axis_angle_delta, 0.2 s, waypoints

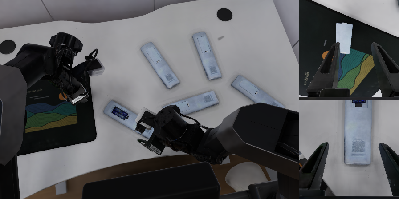R 253 -18 56, 40 51 -76, 78 -62 -1, 70. L 396 168 59, 4 -9 -100, -91 -42 0, 42. Camera 102 -1 778, 32 -5 -95, -15 -99 0

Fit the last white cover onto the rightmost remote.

right position: 0.0 0.0 0.0; gripper: 7.0
left position: 0.6 0.6 -0.3; rotation: -0.03 -0.09 -1.00 1.9; gripper: 4.1
